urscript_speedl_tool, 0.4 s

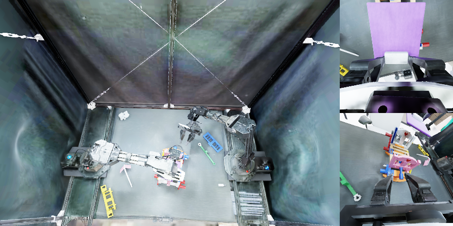R 112 1089 366, -35 48 -80, -91 -38 17, 31. L 12 992 150, -1 100 -1, 95 1 -32, 47. Camera 1215, 2 88 47, 100 -2 0

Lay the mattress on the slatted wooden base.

speedl(in_tool([0.000, 0.000, 0.000, 0.00, 0.00, 0.00]), a=5) # right
rq_move(124) # right
speedl(in_tool([0.044, 0.019, 0.173, 0.00, -0.01, -0.18]), a=5) # left
rq_move(249) # left
